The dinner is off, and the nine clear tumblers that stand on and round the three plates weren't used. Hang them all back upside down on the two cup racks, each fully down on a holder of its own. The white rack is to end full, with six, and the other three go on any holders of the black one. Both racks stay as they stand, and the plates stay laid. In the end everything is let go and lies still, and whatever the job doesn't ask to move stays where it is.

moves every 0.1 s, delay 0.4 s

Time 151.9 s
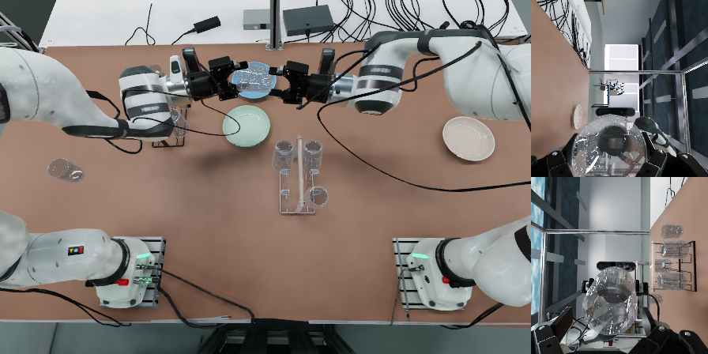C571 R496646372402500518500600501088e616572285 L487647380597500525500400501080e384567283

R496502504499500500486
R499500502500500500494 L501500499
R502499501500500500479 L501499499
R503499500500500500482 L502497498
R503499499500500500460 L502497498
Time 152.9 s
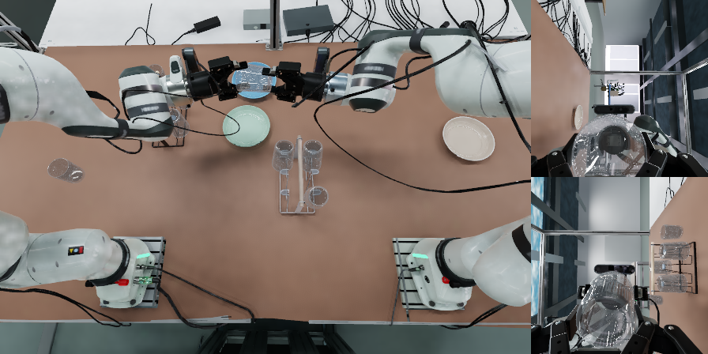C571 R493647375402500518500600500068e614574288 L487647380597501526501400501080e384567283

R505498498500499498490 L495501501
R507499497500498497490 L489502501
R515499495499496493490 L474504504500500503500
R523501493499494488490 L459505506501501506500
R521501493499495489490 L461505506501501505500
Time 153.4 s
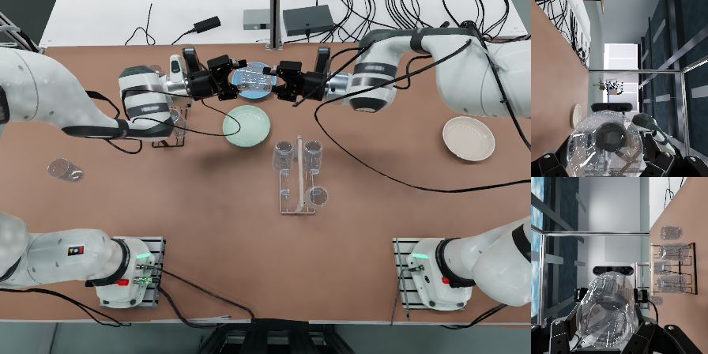C571 R494647376402500518500600499068e615574288 L488646379597500525500400500088e384567282

R522501491499494487490 L455505510501501508500
R521500486499493486490 L453510510501501511500
R519497483499492486490 L454515509501502513500
R518494481500491485490 L452518513501502515500
R518493478500490484490 L451521516500502517500
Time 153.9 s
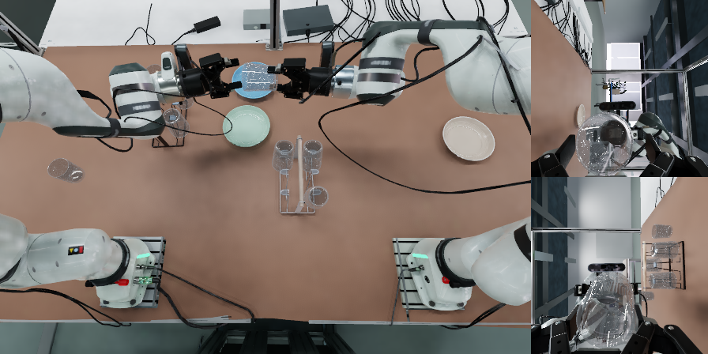C571 R499648376402510514510599498068e617572286 L479645382597503524503400498088e383566280

R517494478500490484490 L453522519500501517500
R517494477500490484490 L454522525500500518500
R516495477500490484490 L454522528501500518500
R515496477501491484490 L457522528500500518500
R515496477501491484490 L456523529500500518500
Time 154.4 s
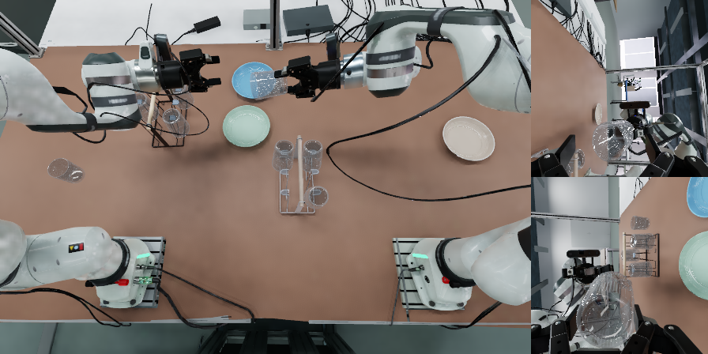C571 R505649372405530504530595498068e620569282 L463648385596518521520402496088e381565277

R514497476502490483490 L455524531499500518500
R513497476502490484490 L456525531499500517500
R512496475502489484490 L455526533499499517500
R511495474502489484490 L455528535498499518500
R510495474502489485490 L457530535498498517500
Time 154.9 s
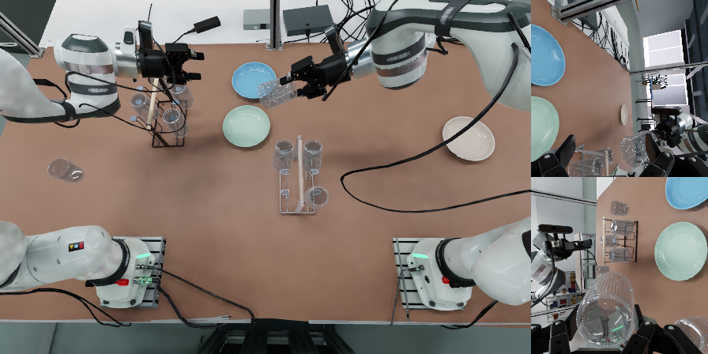C571 R511650367412548494548588502068e623567278 L450651391591536521538408496088e379564276

R510494474503488485490 L457531537497498517500
R511494473503487485490 L456532538496498516500
R511495474503488485490 L457532538496498516500
R511495474503488485490 L456533539496497516500
R512495473504488485490 L456534540495497516500
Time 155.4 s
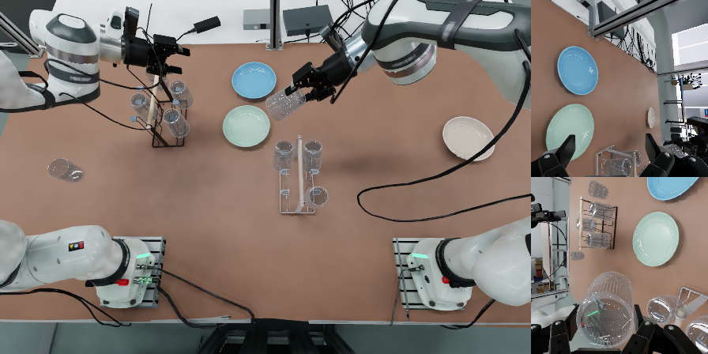C571 R516651360426566487564576512068e625566275 L435654399580556522558418497088e378565277

R512495473504488485490 L459534538495497516500
R512495473505487485490 L459535539495496516500
R513496472505487485490 L459536540494496516500
R513496473505487486490 L461536538494496516500
R515497472506487486490 L460539538493495516500
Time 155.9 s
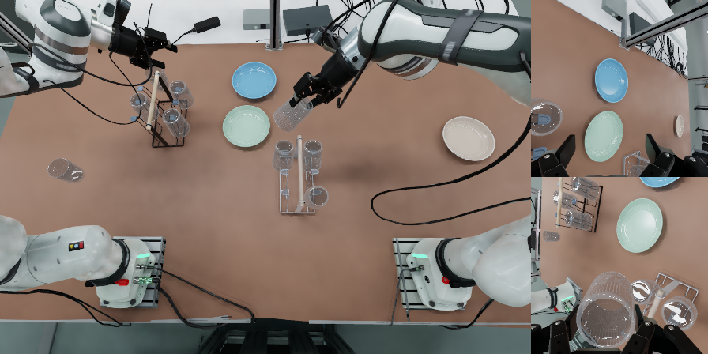C571 R521652353442579482575561525068e626565272 L420659407566572522573432504088e376567282

R516497471506486485490 L459541538493494516500
R516497472506487486490 L462542537493495515500
R517499470507486486490 L462545536492494515500
R519500469508485486490 L462548535491494516500
R519501471508486487490 L465548532491494514500
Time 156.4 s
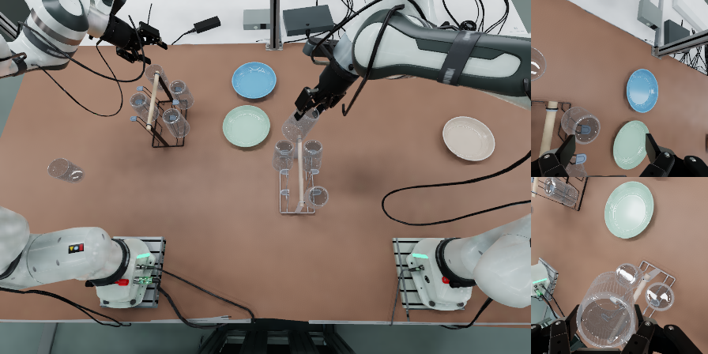C571 R525653344461590480580543542068e627564268 L405665417547586520585450515088e374571290

R522505468508486488490 L467552530490494514500
R524508467509485488490 L467556529489493515500
R524508469508486489490 L471553525489494514500
R524512470509485489490 L474557524489493514500
R523514472509484490490 L477559522489493513500
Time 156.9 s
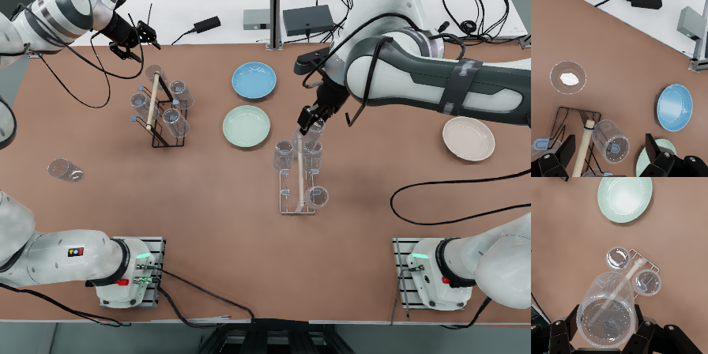C571 R529654335478596484576527559068e628563264 L393674425529594517590467528088e374577300

R522515475509484491490 L478559519490494512500
R517511483507488494490 L483549516492497509500
R515510488506489496490 L485546513493498508500
R513510492506490497490 L486542511493498508500
R513510493506490497490 L486541509494498508500
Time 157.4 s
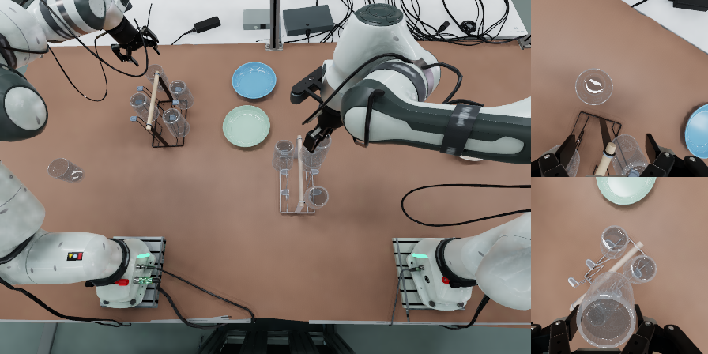C571 R535660326493599491568512572068e629562260 L386686430514599508589484542088e376585310

R511509493505490497490 L488540508494499507500
R510507493505491498490 L489539507495500507500
R509505494504491498490 L488537506495500506500
R509504495504492498490 L488536506495500506500
R509504495504492498490 L489535505495500506500
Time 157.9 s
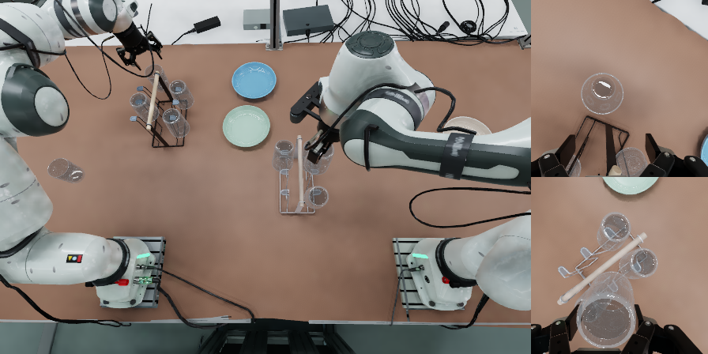C571 R537665323497600495563506577068e630562257 L384692432509600503588491547088e378592316

R509504496504492498490 L489536505496500506500
R508502496504493499490 L490534505496501505500
R507500497503494499490 L490531504497502504500
R507498498503495499490 L490528504497502504500
R507496498503495499490 L489527503497502504500
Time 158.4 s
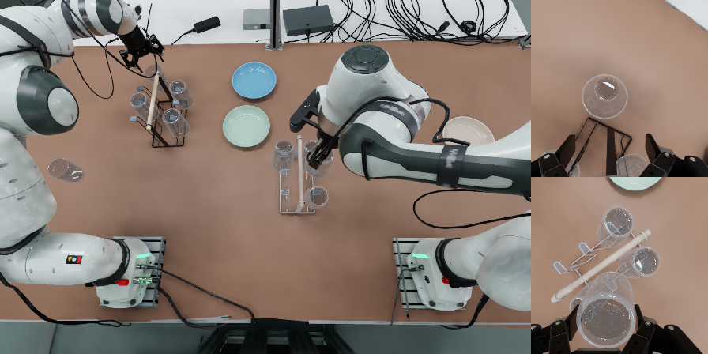C571 R538668321499600497559503581068e630562257 L383696433506600500586495550088e379595318

R507496498503495499490 L489526503497502504500
R507496498503495499490 L490526503497503504500
R506496498502496500490 L492526503498502503500
R505497498 L495523502498502502500
R503498500 L498516500
